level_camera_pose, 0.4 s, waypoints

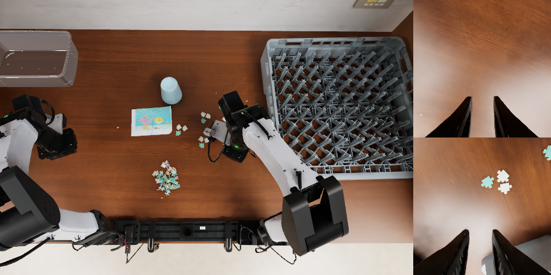R 102 795 211, 1 100 -2, 48 1 88, 25. L -423 814 213, -1 100 -1, 94 1 35, 24. Camera 885, 1 95 30, 100 -1 0
R525699303501600498548501588025 L394703303499600499594501535024

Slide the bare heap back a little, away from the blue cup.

R526697304501600501548499588025 L394703303499600500594501535023
